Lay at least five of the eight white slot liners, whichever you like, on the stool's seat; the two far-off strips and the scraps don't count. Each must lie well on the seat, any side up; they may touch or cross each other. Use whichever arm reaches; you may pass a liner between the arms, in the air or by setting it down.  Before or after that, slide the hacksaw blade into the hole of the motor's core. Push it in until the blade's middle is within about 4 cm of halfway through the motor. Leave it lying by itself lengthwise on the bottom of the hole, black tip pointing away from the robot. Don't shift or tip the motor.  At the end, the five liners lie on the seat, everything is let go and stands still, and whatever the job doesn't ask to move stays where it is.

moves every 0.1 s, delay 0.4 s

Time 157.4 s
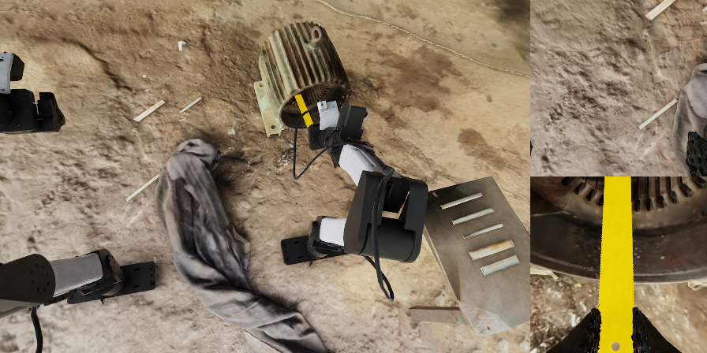C564 R553671375480566572596498528022 L399615330492589544598500518094

R501501517507506499490
R501502517506505499490
R502502514506505498490
R503501512506504498490
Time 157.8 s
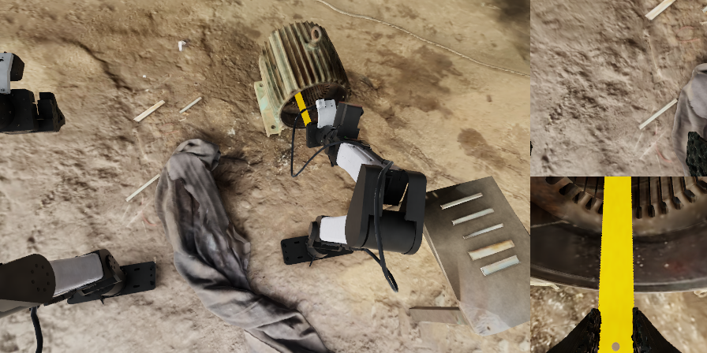C564 R552672378480565573597500526022 L399615330492589544598500518094

R504500511505504497490
R504500510505503497490
R504500510505503497490
R504500510505503497490
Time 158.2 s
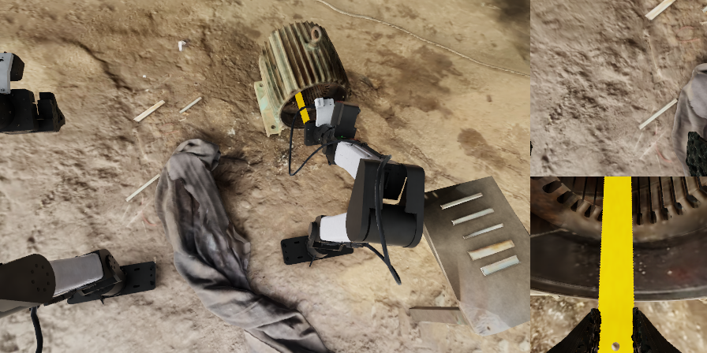C564 R551672379480564574597502524022 L399615330492589544598500518094

R505500509505503498490
R504498507505503498490
R504497506504502499490
R503496505503501499490
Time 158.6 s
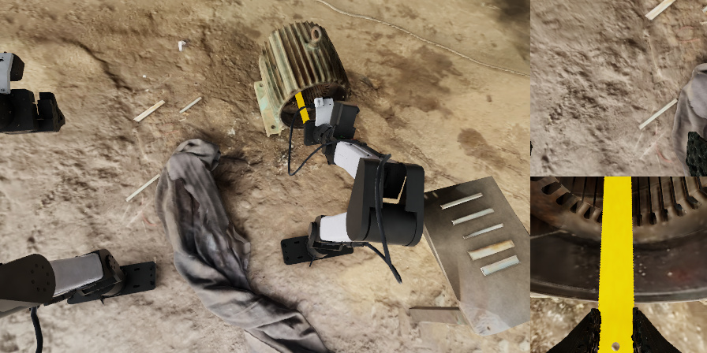C564 R551672380481564575597501524022 L399615330492589544598500518094

R503495505
R502495504
R502495503
R502495503
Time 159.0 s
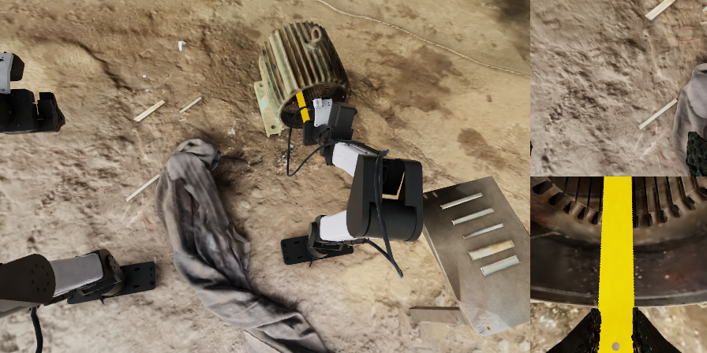C564 R552673381483562576597499522022 L399615330492589544598500518094

R501495503
R500495503
R500495503
R500496503
R500496503
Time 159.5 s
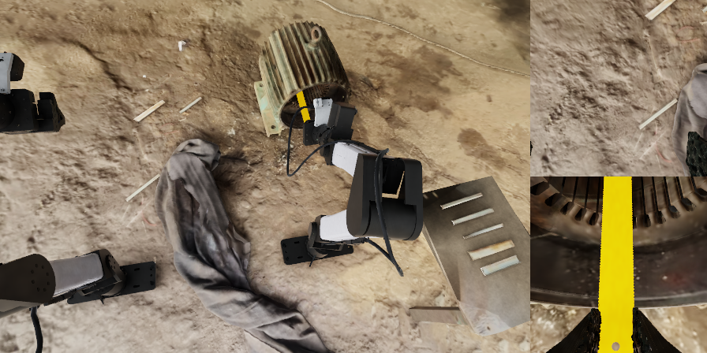C564 R552673381484562577598499522022 L399615330492589544598500518094

R500496503
R500496502
R500497502
R500497502
R500497502
R500497502
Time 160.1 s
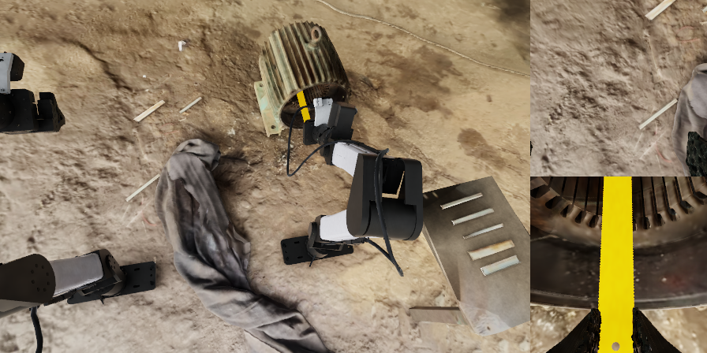C564 R552673381484562577598498522022 L399615330492589544598500518094

R500497502501500500525
R500498502501500500525
R500498501501500500520
hold
R501500491
R503498485
R506489471
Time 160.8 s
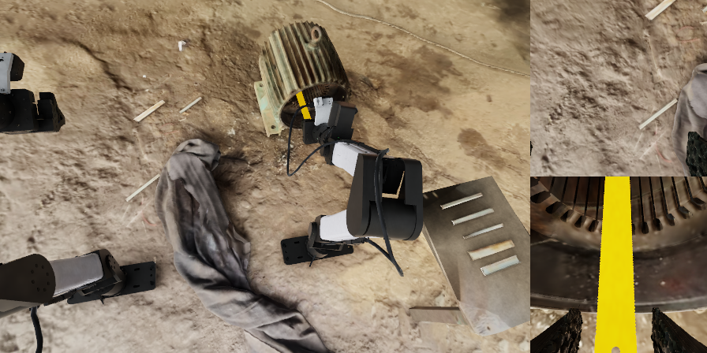C564 R552672382484561578598498522045 L399615330492589544598500518094

R507484457
R506477446494499501500
R504475443491498501500
R499493454488497501500
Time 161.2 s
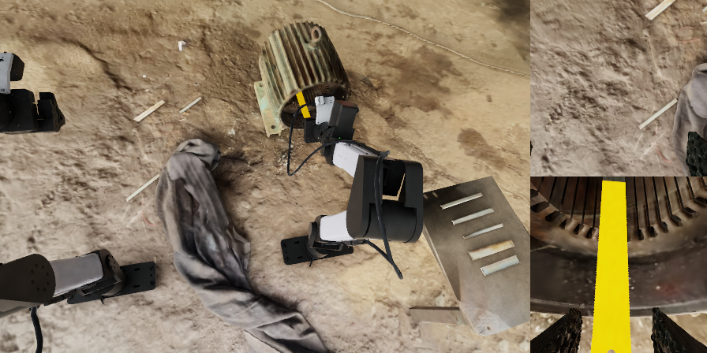C564 R553669382485558580598497521045 L399615330492589544598500518094

R495506469488497502500
R493519480487496502500
R494521484489497502500
R496515488492498501500
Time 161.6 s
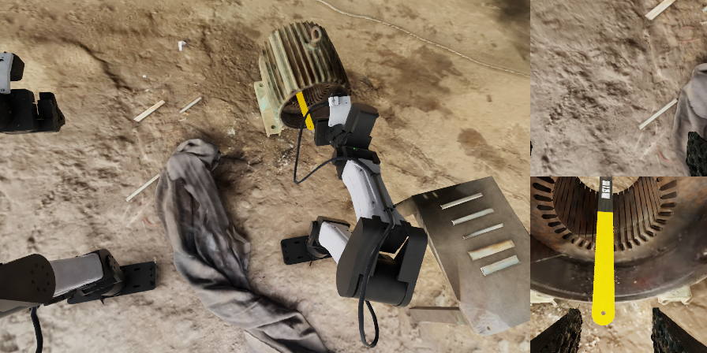C564 R557654372487552584598494518045 L399615330492589544598500518094

R496512491494498501500
R497509493495499501500
R498506495497499501500
R499504497
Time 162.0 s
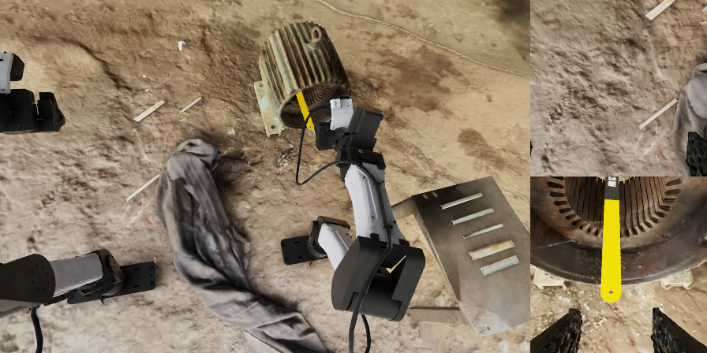C564 R556654368485557581598496520045 L399615330492589544598500518094

R499502499
hold
hold
hold
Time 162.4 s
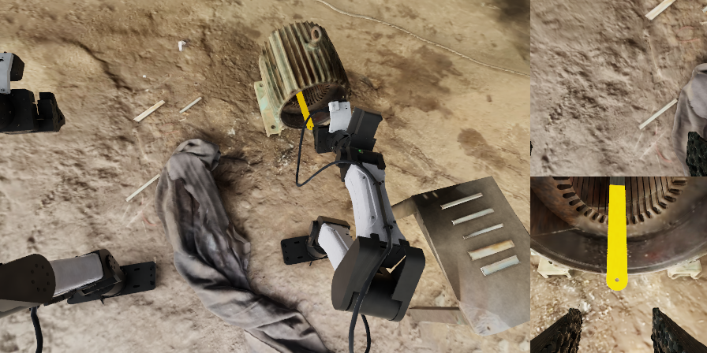C564 R556657366484560578598498521045 L399615330492589544598500518094

hold
hold
hold
hold
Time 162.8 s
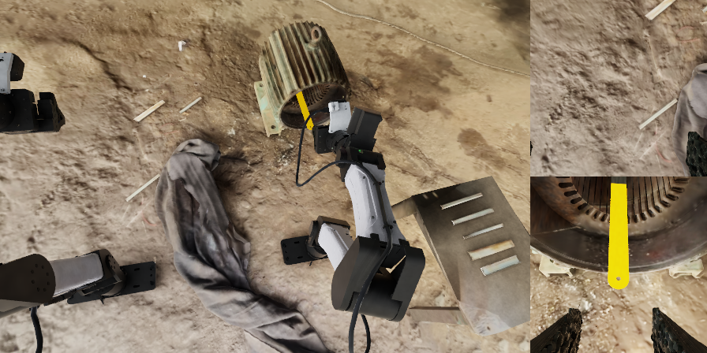C564 R555657366483561578598499522045 L399615330492589544598500518094

hold
hold
hold
hold
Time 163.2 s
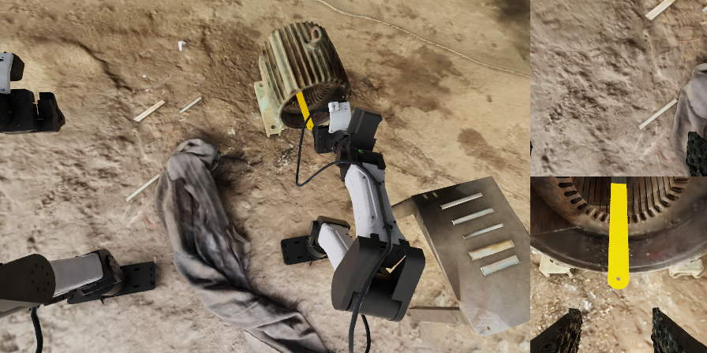C564 R555657366483561578598499522045 L399615330492589544598500518094

hold
hold
hold
hold
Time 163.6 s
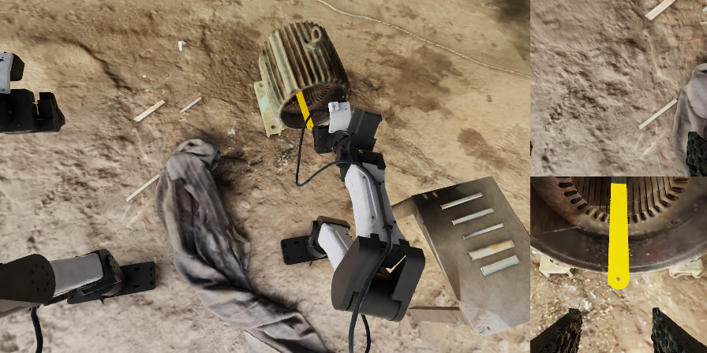C564 R555657366483561578598499522045 L399615330492589544598500518094

done
